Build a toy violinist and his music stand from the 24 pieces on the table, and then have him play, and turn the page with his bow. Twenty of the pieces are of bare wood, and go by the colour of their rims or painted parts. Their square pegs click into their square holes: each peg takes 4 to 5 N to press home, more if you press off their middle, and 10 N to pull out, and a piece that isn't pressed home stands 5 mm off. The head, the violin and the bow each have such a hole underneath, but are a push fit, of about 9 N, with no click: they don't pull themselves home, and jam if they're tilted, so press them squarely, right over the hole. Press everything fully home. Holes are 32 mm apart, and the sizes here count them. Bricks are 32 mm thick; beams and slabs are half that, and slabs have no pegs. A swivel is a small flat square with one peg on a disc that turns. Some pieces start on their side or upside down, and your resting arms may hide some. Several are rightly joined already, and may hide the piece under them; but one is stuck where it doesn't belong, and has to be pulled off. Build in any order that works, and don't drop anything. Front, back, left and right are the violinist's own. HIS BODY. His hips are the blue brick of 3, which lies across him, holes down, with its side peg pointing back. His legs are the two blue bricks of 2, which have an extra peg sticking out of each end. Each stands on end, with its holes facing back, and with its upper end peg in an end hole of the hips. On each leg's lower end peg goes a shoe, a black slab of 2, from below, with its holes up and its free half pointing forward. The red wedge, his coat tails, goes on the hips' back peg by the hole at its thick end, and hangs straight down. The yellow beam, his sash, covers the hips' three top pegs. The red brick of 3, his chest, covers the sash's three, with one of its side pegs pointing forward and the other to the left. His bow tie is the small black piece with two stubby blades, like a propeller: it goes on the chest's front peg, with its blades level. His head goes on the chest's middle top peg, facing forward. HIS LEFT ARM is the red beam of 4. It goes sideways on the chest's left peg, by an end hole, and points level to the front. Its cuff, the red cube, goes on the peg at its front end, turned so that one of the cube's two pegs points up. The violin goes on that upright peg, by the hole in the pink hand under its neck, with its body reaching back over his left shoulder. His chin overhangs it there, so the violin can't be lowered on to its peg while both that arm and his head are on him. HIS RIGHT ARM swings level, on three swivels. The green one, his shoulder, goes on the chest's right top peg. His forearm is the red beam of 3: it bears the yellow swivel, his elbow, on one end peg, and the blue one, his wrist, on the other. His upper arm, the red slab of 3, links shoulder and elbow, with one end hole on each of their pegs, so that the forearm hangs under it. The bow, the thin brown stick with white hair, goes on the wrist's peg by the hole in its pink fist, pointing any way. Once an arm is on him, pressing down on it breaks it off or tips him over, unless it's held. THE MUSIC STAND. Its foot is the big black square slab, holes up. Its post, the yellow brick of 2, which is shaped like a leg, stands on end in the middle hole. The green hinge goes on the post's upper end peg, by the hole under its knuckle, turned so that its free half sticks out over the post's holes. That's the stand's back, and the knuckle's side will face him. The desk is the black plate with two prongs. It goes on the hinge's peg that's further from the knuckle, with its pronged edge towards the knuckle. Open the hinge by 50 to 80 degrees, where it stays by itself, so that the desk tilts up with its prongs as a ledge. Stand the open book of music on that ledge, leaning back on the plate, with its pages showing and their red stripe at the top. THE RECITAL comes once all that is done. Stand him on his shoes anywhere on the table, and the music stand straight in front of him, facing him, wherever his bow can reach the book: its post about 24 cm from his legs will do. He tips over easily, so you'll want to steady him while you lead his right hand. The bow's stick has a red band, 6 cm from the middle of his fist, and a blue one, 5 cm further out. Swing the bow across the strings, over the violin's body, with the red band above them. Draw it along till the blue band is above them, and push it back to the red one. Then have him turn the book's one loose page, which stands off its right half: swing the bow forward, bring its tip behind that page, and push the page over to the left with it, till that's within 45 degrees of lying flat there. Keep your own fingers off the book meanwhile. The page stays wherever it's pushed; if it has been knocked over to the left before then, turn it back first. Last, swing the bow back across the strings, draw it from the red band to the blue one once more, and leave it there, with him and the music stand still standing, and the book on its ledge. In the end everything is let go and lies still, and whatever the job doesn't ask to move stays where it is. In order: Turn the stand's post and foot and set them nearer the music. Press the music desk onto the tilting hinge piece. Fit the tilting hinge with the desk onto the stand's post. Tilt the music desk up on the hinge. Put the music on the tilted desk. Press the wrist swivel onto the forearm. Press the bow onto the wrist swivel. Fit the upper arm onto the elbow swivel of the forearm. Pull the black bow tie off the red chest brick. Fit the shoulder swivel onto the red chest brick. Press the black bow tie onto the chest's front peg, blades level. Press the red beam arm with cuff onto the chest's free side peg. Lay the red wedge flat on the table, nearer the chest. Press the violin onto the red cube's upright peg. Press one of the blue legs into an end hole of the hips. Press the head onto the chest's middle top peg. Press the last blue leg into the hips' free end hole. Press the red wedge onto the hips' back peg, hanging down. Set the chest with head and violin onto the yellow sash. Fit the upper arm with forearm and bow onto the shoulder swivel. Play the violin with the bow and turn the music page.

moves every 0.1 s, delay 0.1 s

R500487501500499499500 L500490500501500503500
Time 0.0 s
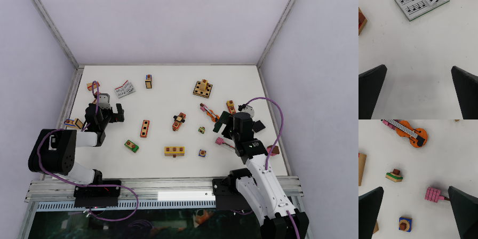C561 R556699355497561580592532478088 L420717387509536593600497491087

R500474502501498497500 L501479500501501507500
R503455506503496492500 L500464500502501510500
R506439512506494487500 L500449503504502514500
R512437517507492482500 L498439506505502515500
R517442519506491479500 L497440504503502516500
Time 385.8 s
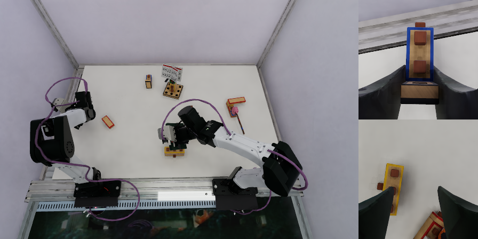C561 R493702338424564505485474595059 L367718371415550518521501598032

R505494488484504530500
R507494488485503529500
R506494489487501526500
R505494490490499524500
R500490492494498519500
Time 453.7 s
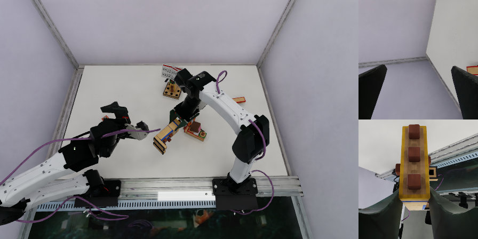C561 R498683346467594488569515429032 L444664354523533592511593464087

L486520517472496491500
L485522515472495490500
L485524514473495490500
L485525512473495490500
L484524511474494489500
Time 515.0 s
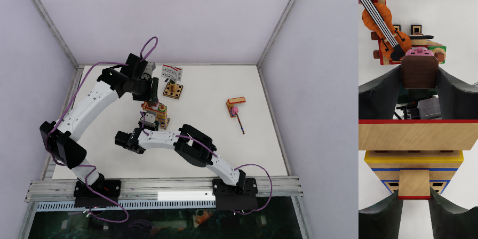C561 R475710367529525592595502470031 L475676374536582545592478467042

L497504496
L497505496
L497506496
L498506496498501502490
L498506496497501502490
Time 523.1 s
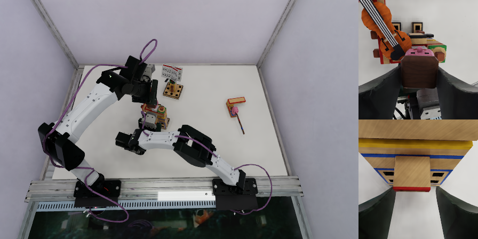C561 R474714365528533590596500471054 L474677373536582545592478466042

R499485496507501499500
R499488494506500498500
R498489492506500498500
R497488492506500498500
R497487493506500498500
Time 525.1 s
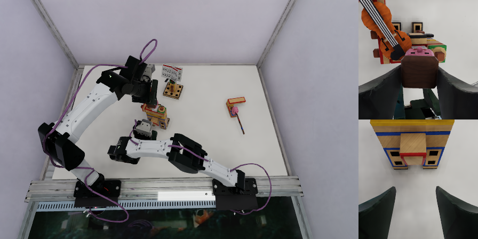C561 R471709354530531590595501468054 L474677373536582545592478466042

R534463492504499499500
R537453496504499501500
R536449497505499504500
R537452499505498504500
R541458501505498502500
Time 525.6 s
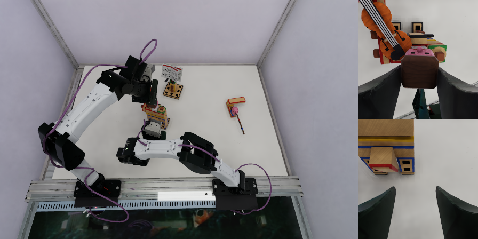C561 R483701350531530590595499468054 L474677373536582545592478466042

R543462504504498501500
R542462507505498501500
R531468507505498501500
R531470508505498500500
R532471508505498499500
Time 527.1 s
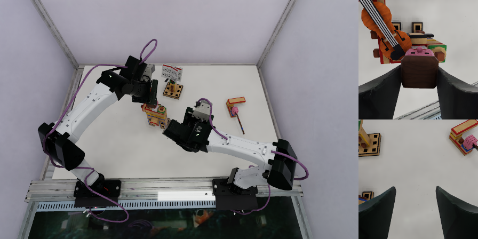C561 R526677357530530590594508466054 L474677373536582545592478466042

R536487514501505516500
R534488516500505518500
R526493514499504516500
R526496515498505516500
R525498516497506517500
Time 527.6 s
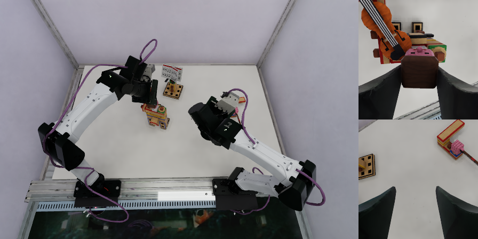C561 R543672363534536587585526455054 L474677373536582544592478466042

R520500514497505515500
R522497516496507516500
R521493519496507518500
R514490517498506516500
R519494519495509516500
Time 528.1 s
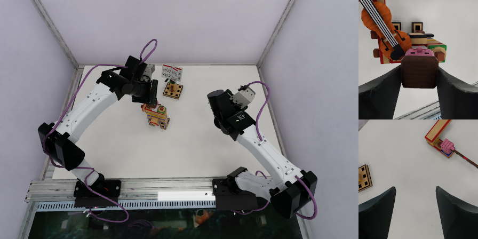C561 R556673369539548578573535442054 L474677372536582544592478466042

R518500519492510516500
R524502523489513517500
R528504525487517516500
R524507523486516515500
R522509523484516513500
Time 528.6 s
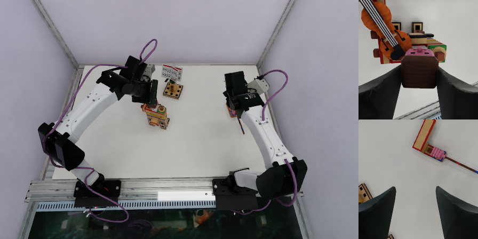C561 R568674378544564563555536425054 L474677372536582544592478466042

R522512521483517511500
R522514519482517510500
R520516517482517508500
R519516514482516506500
R517516513483515505500
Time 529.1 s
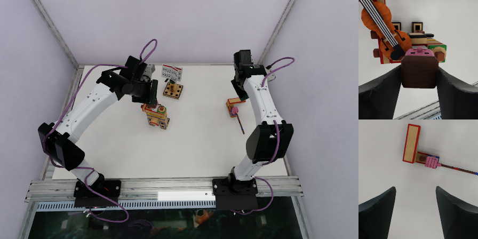C561 R578680389547581536535521409054 L474677372536582544592478466042

R516517512483514504500
R517521513485512503500
R518525514487511502500
R513520507491508501500
R512522509495506501500
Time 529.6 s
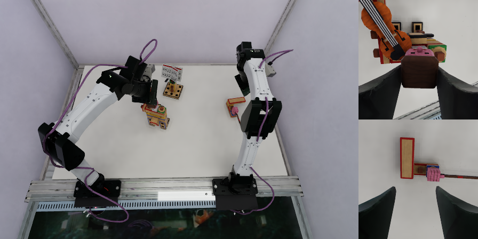C561 R585690399547587514522504402054 L474677372536582544592478466042

R510522511499504500500
R511522516501503500500
R511524519
R509524517
R506520514
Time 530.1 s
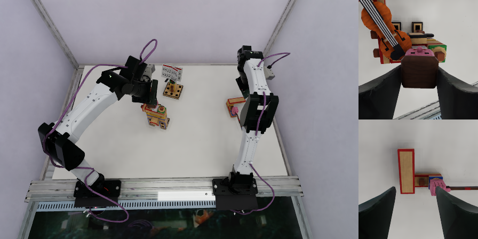C561 R589700402547588507518499402054 L474677372536582544592478466042

R503515511503500500500
R502514507
R502514505
R503513504
R503514504
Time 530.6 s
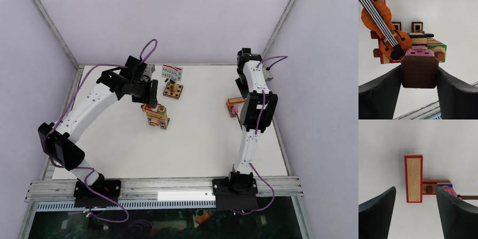C561 R590705405547588510518501402054 L474677372536582544592478466042

R503515503
R503515503
R502511502
R501508501
R501506500
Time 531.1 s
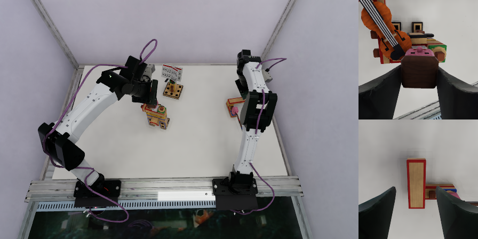C561 R591708406547588510518502402054 L474677372536582544592478466042

R500505499
R500505499
R500505498
R500504499
R500502499
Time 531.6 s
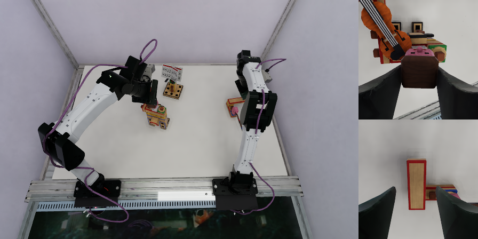C561 R591709406547588510518501402054 L474677372536582544592478466042

R501501500
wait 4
L496509496497500503490
L492518492493500506490
L487527488490500509490
L483535483487500512490
L477545475483500516490
L470554467478500521490
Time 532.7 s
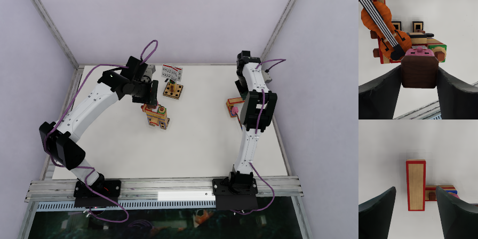C561 R591709406547588509517501402054 L474678373536583544592478467042

L467557465477500522490
L459565457472501527490
L459561457473500526490
L459559457473501526490
L459559457474501525490
L459559457474500525490
L460559457474501525490
L460559457473501526490
L460559458474501526490
L460559458474501525490
L460559458474501525490
L460559458474500525490
L460559457474501525490
L460559458474501525490
L460559458474501525490
L500500500500500500490
hold
L499503499
L498510499497500502490
L498510499497500502490
R499503501501500495500 L498510498497500502524
R499506501502500490500 L499510498497500502524
R499508501503500485500 L499510497497500502523
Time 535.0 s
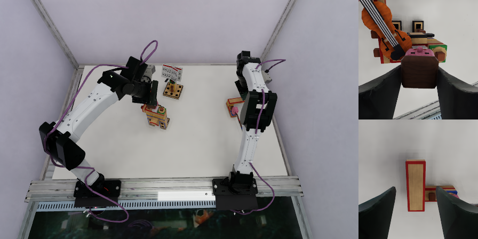C561 R592711406548587509517500402054 L472681371533585541592480467052

R501504504505500482500 L507495505503500497500
R501497509508500481500 L513475513510500491500
R504492511511501480500 L513472515512500490500
R506490511511502484500 L512472516512500490500
R506489510510502487500 L512473515511500491500
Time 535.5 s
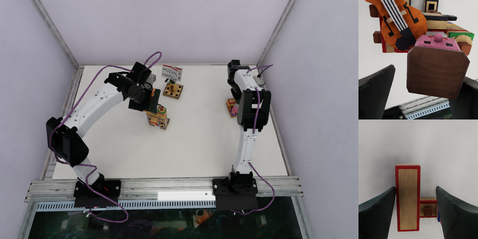C561 R591720403561579507519494402054 L470688368526591532594484469065

R506486511510502491500 L510475513509500492500
R507488509509502494500 L506480511506499495500
R505492507507502495500 L503486507503499497500
R504493507506502496500 L500490503
R503494507506501496500 L498491501
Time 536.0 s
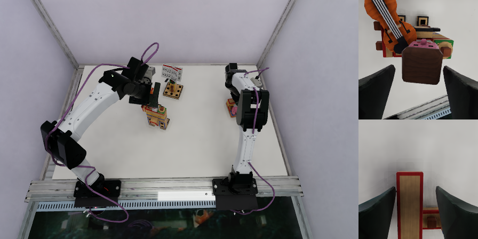C561 R592722405566574510518497402054 L472680372532585541593481467065

R503497506505501497500 L496491499
R502497504504501497500 L495491497
R502494505504501497500 L495491496497500501500
R501493505504501497500 L494492496496500501500
R501493503503501497500 L494493496496500501500
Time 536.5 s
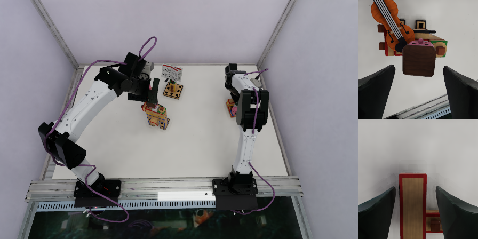C561 R593723406567574511518499402054 L472674372533583544592480467065

R501493502503501497500 L494494496495500502500
R501493502503501497500 L494495496495501502500
R501493502502501497500 L495495496495501502500
R502492502502501498500 L495498496494501503500
R501493502 L495501496493501503500
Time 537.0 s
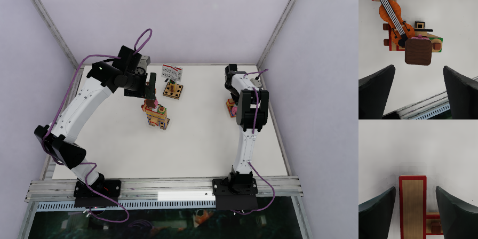C561 R593723406568572511517500401054 L470666372534582546592479468065

R500494502 L496502497493502503500
R499494502 L495502493495502503500
R499495502 L495500489498503503500
R499495502 L495500486502503502500
R499495502 L494496484507502501500
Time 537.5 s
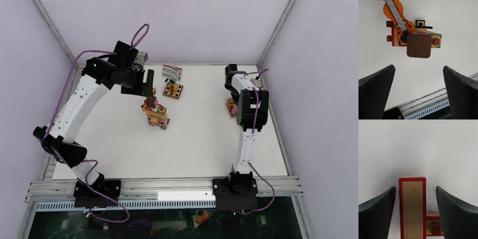C561 R594723406569572511516500401054 L468661371534582546592480467065

R499495502 L491493481512502500500
R499495503 L494492482515502499500
R499495503 L496492485519502499500
R499496502 L496493487521501499500
R499498500 L496494487524500499500
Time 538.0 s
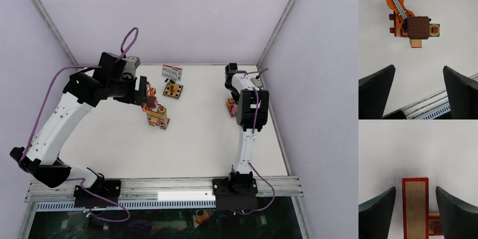C561 R594722407569571512516501401054 L464655361538572558591483462065

L495492486526500498500
L495492486528499497493
L495492487528498497493
L496496489528497497495
L497499490528496497500
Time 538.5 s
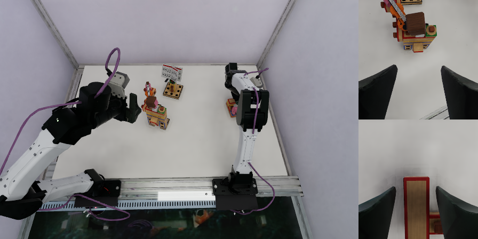C561 R594721407569571513516502401054 L461651349543548576589491455059

L498506491527495498500
R500502499 L498510491526494498500
R500502499 L500515495524492497500
R500502499 L501520499521491497500
R500502499 L502527504517489497500
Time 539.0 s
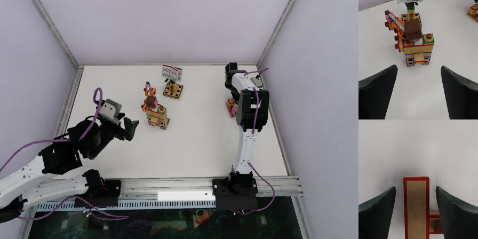C561 R594721407569571513516502401054 L459654339547519586588501452058

L505534507513489498500
L507540511508490499500
L508542514505491499500
L508535514503493498500
L511539515500494499500
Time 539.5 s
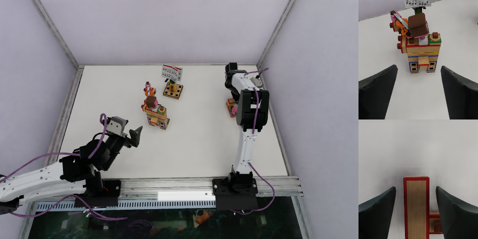C561 R594721407569571513516502401054 L460667341540506592592504460058

L512543517498495500500
R500502499 L512545517497496500500
L513549519496497500500
R500502499 L515547519496498499500
R500502499 L514539516496500497500
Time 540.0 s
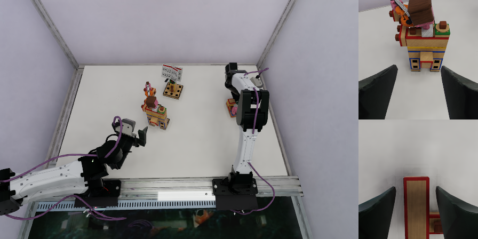C561 R594721407569571513516502401054 L463680347533508594594505467058

L513536514497501497500
L512531512498502496500
L510523510499501496500
L509523509499502497500
L507521507
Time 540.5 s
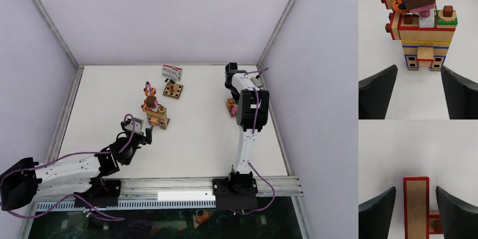C561 R594721407569571513516502401054 L467691353531511594595504468058

L505522507
L503522504
L503520503
L502519503
L501520504
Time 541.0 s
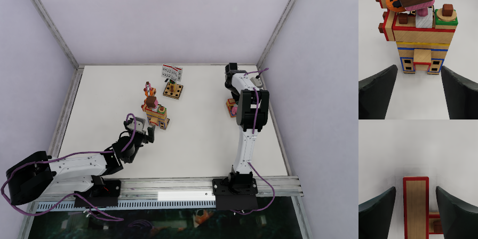C561 R594721407569571513516502401054 L469694356532509594595502467058

L501523504498501502500
L500522502498501502500
L500520500498501502500
L498517499498501502500
L497516499497501502500
